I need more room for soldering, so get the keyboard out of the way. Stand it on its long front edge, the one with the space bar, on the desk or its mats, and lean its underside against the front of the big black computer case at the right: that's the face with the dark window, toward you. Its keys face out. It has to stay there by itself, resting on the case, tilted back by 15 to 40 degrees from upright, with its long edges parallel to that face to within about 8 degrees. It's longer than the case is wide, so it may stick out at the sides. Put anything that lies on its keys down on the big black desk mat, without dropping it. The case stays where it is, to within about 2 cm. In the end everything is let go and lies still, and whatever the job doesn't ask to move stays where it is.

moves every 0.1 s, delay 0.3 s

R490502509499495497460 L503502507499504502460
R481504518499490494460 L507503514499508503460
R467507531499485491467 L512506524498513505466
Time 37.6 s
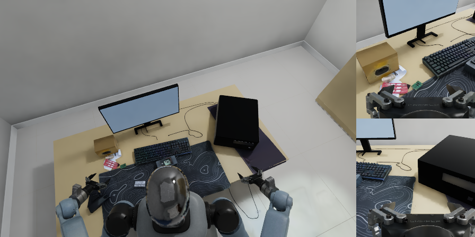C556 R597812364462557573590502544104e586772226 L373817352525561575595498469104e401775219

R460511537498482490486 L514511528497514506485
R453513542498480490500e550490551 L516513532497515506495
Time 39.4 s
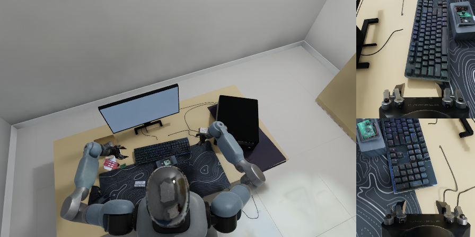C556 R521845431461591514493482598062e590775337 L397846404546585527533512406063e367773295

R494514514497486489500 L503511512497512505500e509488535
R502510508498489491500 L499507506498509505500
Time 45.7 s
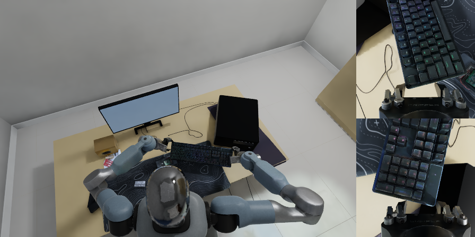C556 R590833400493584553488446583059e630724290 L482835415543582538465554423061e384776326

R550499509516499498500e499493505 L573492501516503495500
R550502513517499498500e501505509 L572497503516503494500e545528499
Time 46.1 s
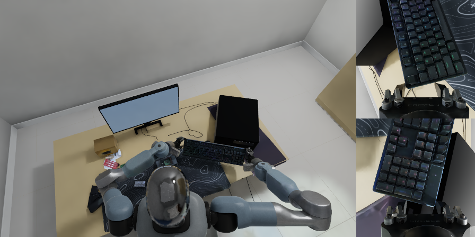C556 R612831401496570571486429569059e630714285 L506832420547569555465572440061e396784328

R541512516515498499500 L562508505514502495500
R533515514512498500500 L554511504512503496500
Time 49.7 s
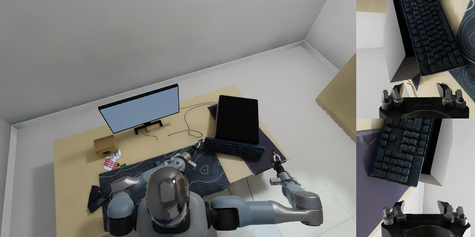C556 R654829398497538592481409537068e630725290 L533830418554540574472592471068e412796323

R504501498 L501498500
R504501498
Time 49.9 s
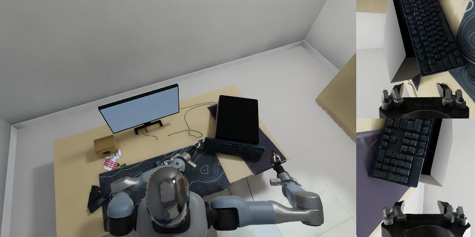C556 R653829398497538592481409537068e630724290 L533830417554540574471591472068e411796322

R503500498
R502500499
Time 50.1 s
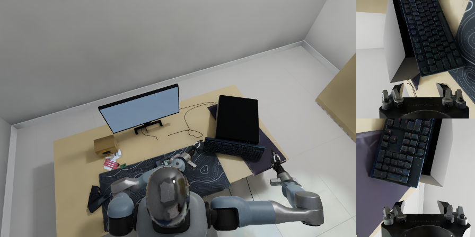C556 R653829398497538592481409537068e630724290 L533830417553540574471591471068e411796322

hold
hold
hold
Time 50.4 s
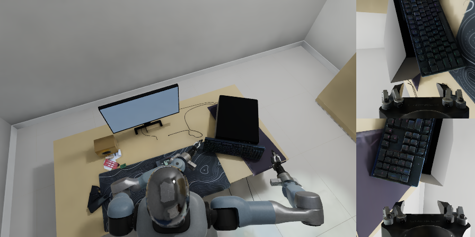C556 R654829397497538592481409537068e630724289 L533830417554540574472592471068e411796322

hold
hold
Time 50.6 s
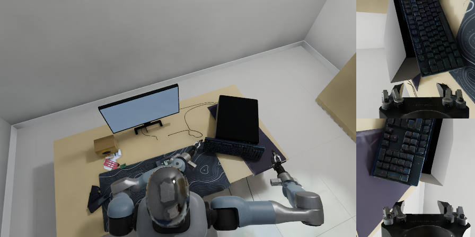C556 R654829397498538592481409537068e630724289 L533830417554540574472592471068e412796322

hold
hold
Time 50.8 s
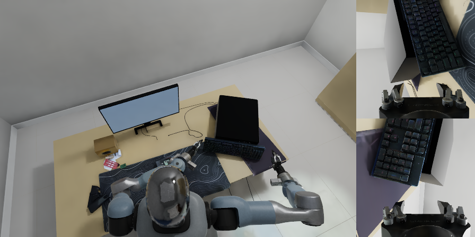C556 R654829397498539592481409537068e630724289 L533830417554540574472592471068e412796322

hold
hold
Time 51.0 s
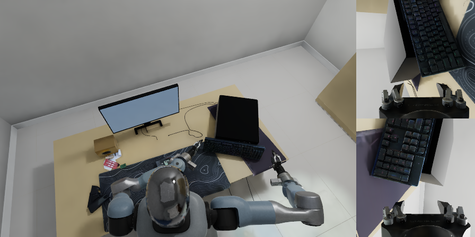C556 R654829397498539592481409537068e630724289 L533830417554540574472592471068e412796322

hold
hold
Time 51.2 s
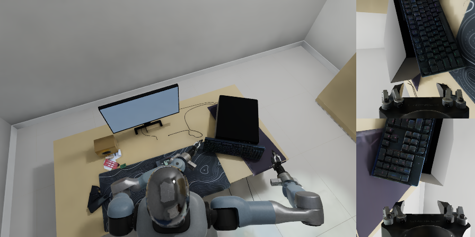C556 R654829397498539592481409537068e630724289 L533830417554540574472592471068e412796322

hold
hold
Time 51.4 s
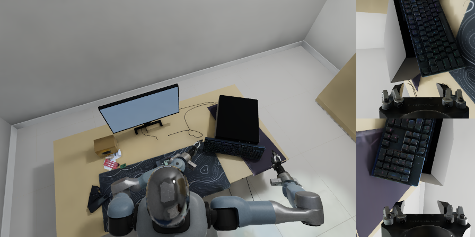C556 R654829397498539592481409537068e630724289 L533830417554540574472592471068e412796322

done
